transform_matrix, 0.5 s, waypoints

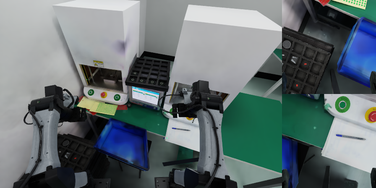R 274 -267 310, 45 3 -89, 1 -100 -3, 98. L 273 305 272, 40 1 -92, 7 -100 2, 98. Camera -93 -21 829, 70 -4 -71, -3 -100 3
right matrix: 0.891 0.007 0.454 0.274 -0.006 -1.000 0.029 -0.267 0.454 -0.028 -0.891 0.310; gripper: 0.098
left matrix: 0.914 0.072 0.399 0.273 0.072 -0.997 0.013 0.305 0.399 0.017 -0.917 0.272; gripper: 0.098

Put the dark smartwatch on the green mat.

left matrix: 0.947 0.236 0.217 0.297 0.239 -0.971 0.012 0.409 0.214 0.040 -0.976 0.141; gripper: 0.094
